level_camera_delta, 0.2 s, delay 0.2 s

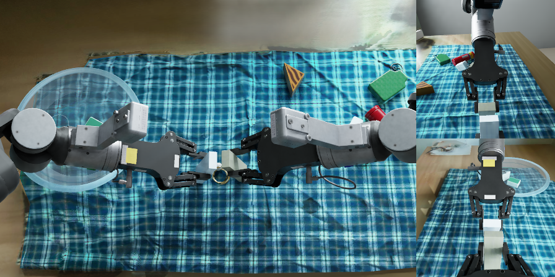R 4 796 246, -88 48 1, 1 0 100, 27. L -54 806 245, 88 47 -2, -2 0 -100, 27. Camera 865, -5 94 34, 100 5 0

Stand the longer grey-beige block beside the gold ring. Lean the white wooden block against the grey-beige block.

R498504500500500500489 L504503501500499499488
